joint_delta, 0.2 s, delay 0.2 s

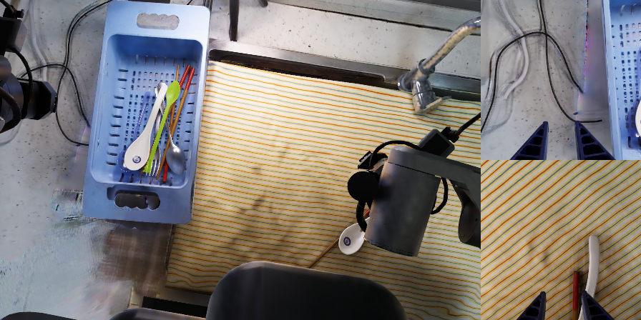R joints -63 -58 60 -129 -57 97 29, 326 -186 84, 29 -17 -94, -59 -81 -4, 30. L joints -27 106 -32 -119 85 53 53, 368 392 152, 37 1 -93, 1 -100 0, 24. Camera 133 29 1056, 20 3 -98, 16 -99 0

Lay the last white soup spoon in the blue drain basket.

R528451520508515466487501 L500500500500500500500501
